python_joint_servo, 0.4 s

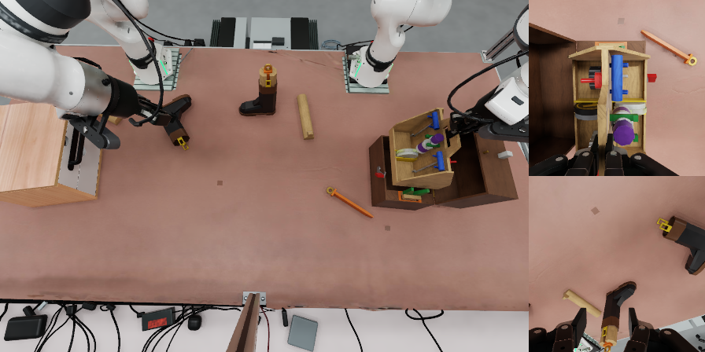R joints 3 11 18 -87 21 86 56, 490 -234 416, -33 32 -89, -60 -80 -6, 49. L joints -10 -9 14 -119 3 109 7, 498 567 351, -2 0 -100, -8 -100 0, 9. Camera 836 32 936, -32 -1 -95, -2 100 0
right.servo_j([0.052, 0.194, 0.320, -1.526, 0.367, 1.504, 0.978])
right.gripper.move(0.049)
left.servo_j([-0.175, -0.161, 0.244, -2.082, 0.054, 1.896, 0.121])
left.gripper.move(0.009)

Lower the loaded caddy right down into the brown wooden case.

right.gripper.move(0.050)
left.servo_j([-0.174, -0.168, 0.248, -2.140, 0.049, 1.969, 0.124])
left.gripper.move(0.000)
